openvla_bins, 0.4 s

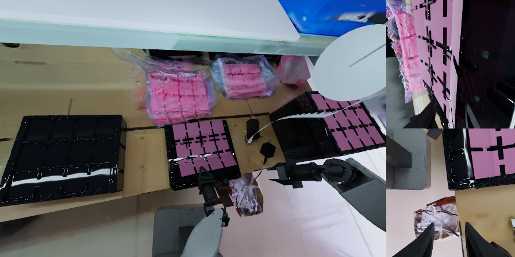R 327 194 573, -53 33 78, -4 -93 37, 35. L 42 206 666, -24 -63 74, -7 77 63, 33. Base. Camera 739, 19 -36 -91

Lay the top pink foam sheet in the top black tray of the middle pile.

128 128 128 128 128 128 98 131 144 122 117 131 132 96 128 128 128
